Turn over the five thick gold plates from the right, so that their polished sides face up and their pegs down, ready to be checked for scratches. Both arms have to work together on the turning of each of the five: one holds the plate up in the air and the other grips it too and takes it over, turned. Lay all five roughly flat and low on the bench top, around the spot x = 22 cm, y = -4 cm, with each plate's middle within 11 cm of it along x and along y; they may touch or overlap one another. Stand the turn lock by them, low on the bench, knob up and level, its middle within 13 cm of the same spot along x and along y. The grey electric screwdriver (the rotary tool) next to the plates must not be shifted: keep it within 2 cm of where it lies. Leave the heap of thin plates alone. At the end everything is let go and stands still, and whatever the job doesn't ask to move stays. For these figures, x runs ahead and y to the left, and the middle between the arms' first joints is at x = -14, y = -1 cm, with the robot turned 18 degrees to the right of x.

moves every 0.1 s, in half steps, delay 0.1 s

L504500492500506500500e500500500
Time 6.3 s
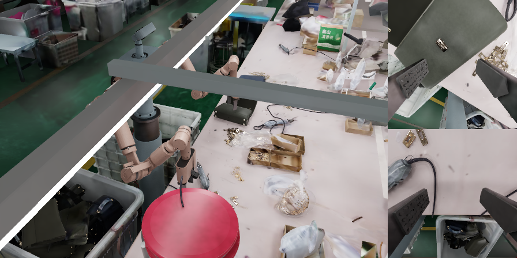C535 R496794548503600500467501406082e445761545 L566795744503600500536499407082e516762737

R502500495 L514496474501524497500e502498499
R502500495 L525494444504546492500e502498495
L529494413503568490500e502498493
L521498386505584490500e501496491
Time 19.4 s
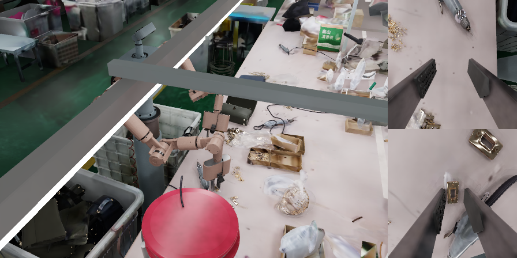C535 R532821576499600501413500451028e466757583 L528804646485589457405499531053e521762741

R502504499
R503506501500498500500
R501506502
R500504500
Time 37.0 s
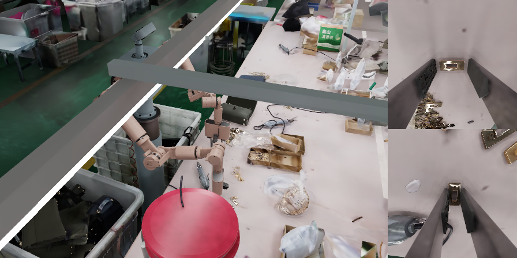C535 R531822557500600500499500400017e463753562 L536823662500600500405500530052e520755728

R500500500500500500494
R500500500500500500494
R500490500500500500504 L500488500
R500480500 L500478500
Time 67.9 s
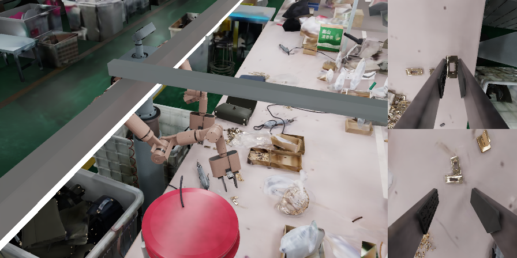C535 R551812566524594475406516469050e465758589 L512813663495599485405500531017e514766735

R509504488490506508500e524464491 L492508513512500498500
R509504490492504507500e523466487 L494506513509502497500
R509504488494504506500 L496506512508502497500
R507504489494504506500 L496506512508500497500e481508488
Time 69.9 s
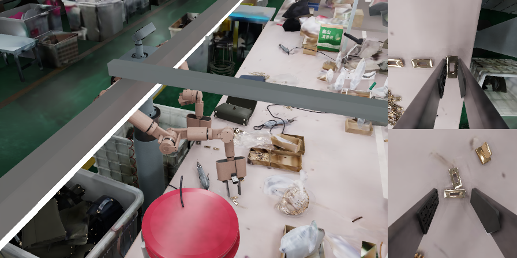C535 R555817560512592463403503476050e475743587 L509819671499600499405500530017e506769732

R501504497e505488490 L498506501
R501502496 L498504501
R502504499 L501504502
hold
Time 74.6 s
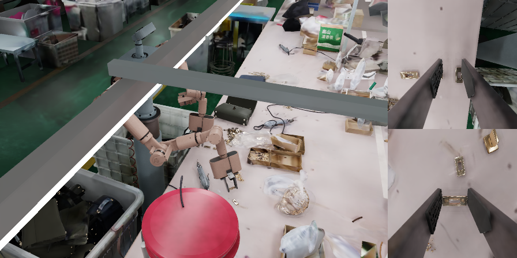C535 R552813566528594479408520465038e463758577 L511814661493598481405499531031e505771734

R486494520519486487500 L507490478480498505500e515506531
R484492521516486486500 L509490478480500505500
R483490519516488486500 L508490476479500507500
R483492519519486487500 L508490476479500507500
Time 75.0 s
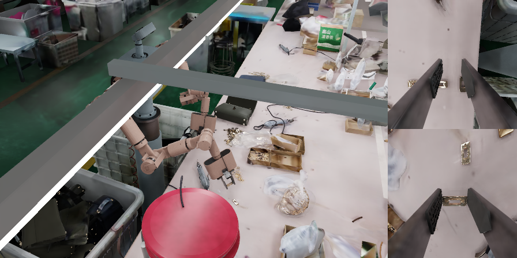C535 R550811571538592493414532460038e456765572 L512812657489594469405499530031e507773739

R486492520519486487500 L509490478480500505500
R486492520517488488500 L507490478480500505500e512506534
R486492520517486488500 L507490478479498507500e513504538
R484492521519486487500 L512492479481498507500
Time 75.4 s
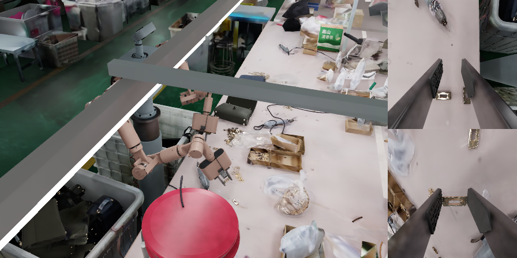C535 R547809576546588509422545457038e448771568 L512810651484588454405499531031e507775745

R484492521519488487500 L511490477480500505500
R486492520517488488500 L509490478480500505500
R486490520517486488500e463514479 L507490478479498507500e503506531
R486490520519486487500e464514481 L507490478479498507500e505504532
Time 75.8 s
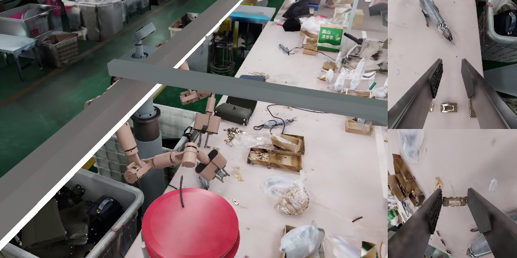C535 R544807581553581526432559456038e440775566 L514807646480579442405499531031e507777750

R484490521519486487500 L509492478480500505500
R484492521519488487500 L509492478480500505500
R486492520517488488500 L509490478481500507500
R485490522517486488500 L509492478481498507500
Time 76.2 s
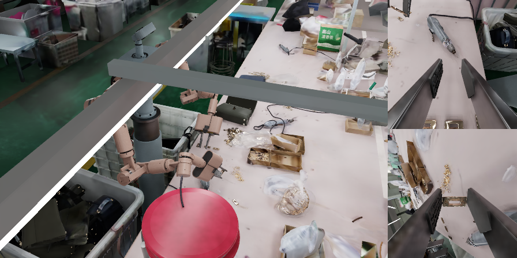C535 R541803586558569544446573458038e433779563 L515803640476566429405499531031e506778755

R487490522519486487500 L508492476481498507500
R486490520519486487500 L506492476479500507500e498504518
R486488520519488487500 L509490478479500507500e500502519
R487488522519488487500 L510490480481498507500
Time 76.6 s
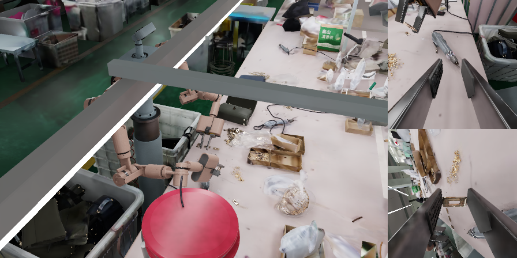C535 R538801591558556559458583463038e429781563 L516801634473553420405499531031e504780758

R487488522519486487500 L509490478480498505500
R486486520519486489500 L506490476480498505500
R486486520519486489500 L506488476481498507500
R486486520519486487500 L507488478479500507500e500500500
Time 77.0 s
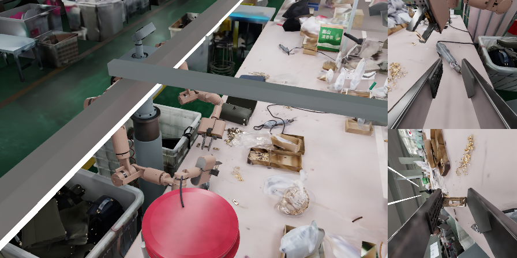C535 R536798595557542571471591470038e428781564 L518798630472540413405500531031e503781759

R488484521519488487500 L507488478479500507500e501498497
R488482521519486487500 L507486478481500507500
R488482519519486487500 L509486478481498507500
R490482519519486487500 L509484478479498507500
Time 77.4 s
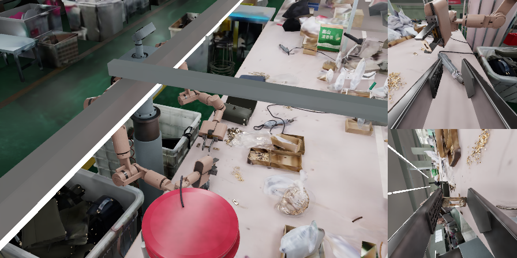C535 R532795599552526582482597481038e429781565 L519795625470524408405500531031e502781757

R488482521517486488500 L507486478479500507500
R488482521517486490500 L506486476482500509500e503492480
R488482519517486488500 L506484476482500509500e508490480
R490480519516490490500 L507486478485500505500
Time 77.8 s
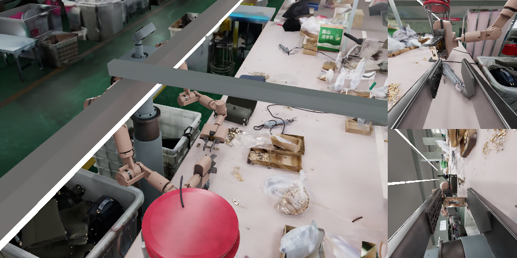C535 R530791603545510589494599492038e433780566 L521792620469508405405499531031e501780753

R490482520513492493500 L506484476489498504500
R488484521507494495500 L505484477492500503500
R488484519503496497500 L503486478
R486484520 L505486477e523484492
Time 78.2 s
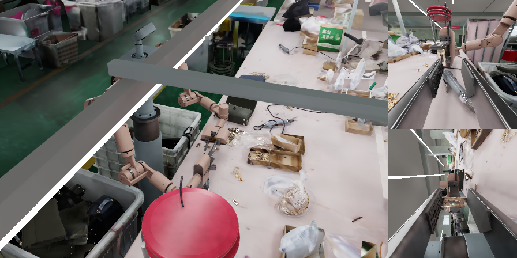C535 R528788607540501592499600499038e435779567 L522788615470501405405498530031e502778747

R486486520 L506486476e526484495
R493492511 L502492489
R498498505
R501500502
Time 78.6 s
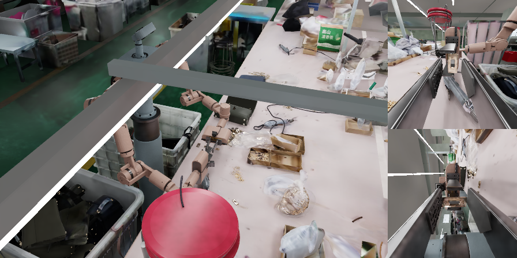C535 R525785610539501592500600499038e433781569 L523785612469500405405498531031e506775746

hold
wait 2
L499502498
R501500504 L499502496
R502500506 L498500494
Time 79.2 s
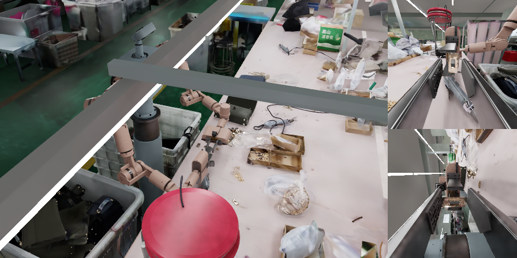C535 R525785611539501592500600499038e433781569 L523786612469500405405499531031e506775746

R502500506 L498500494
R501500504 L498500494e513496508
R501500504 L497500497e517494511
hold
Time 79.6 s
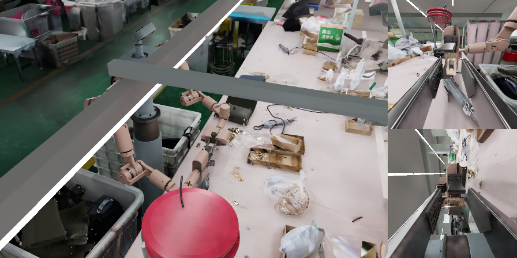C535 R526785611539500592500600500038e434781570 L522786610469500405405499531031e507775745

hold
hold
hold
L500500500498500501480
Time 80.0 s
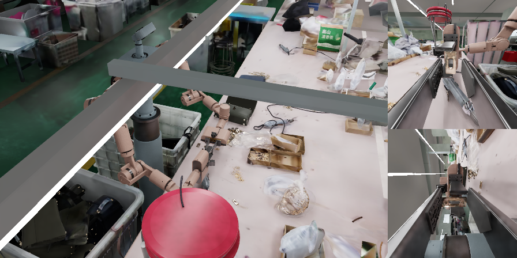C535 R526784612539500592500600500038e434781570 L522786611469500405405498531031e508775746

L500500500498500501480
L502500499500498500492
L500500500500500500494
L500502500500500500494
